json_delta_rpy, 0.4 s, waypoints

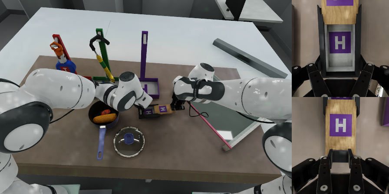R 499 -192 57, -4 26 -96, 99 17 0, 32. L 471 -13 21, 4 -25 -97, -99 -15 0, 75. Camera 5 0 851, 57 -2 -82, 4 -100 5

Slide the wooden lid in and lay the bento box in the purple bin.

{"right": {"position": {"x": -10.6, "y": 63.0, "z": -7.1}, "rotation": {"roll": 0.2, "pitch": 0.1, "yaw": -1.1}, "grip": 0.01}, "left": {"position": {"x": 0.3, "y": -0.4, "z": 0.2}, "rotation": {"roll": -0.3, "pitch": -0.2, "yaw": 0.2}, "grip": 0.40}}
